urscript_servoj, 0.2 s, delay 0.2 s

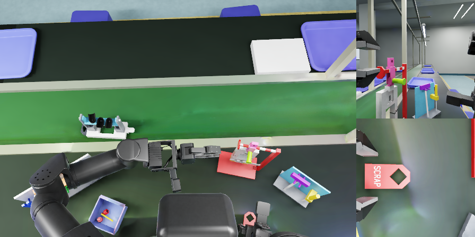R joints 38 -69 38 -135 -86 2 -59, 95 -253 22, 20 -4 -98, -20 -98 0, 71. L joints -52 46 -83 -110 -37 -19 12, 339 -89 317, 8 -100 0, 1 0 -100, 33. Camera 76 23 1252, 38 2 -92, 1 -100 -2
servoj([0.6700, -1.2104, 0.6701, -2.3509, -1.4964, 0.0400, -1.0338]) # right
rq_move(85) # right
servoj([-0.9138, 0.8009, -1.4415, -1.9239, -0.6531, -0.3389, 0.2026]) # left
rq_move(175) # left

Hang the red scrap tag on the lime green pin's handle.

servoj([0.6295, -1.1551, 0.6833, -2.2791, -1.4875, 0.0764, -1.0062]) # right
rq_move(87) # right
rq_move(174) # left
